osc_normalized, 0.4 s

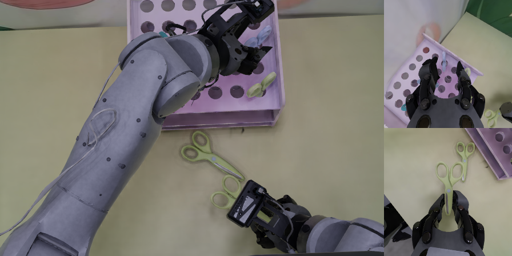R 291 -63 74, 35 53 -77, 84 -54 2, 18. L 569 -60 186, 49 -62 -61, -78 -63 2, 42. Camera 186 46 1037, 26 0 -97, 0 -100 0

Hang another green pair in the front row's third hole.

[0.209, 0.045, 0.167, 0.253, -0.194, -0.067, 1.00, -0.200, 0.104, 0.065, -0.089, 0.105, 0.019, 0.30]
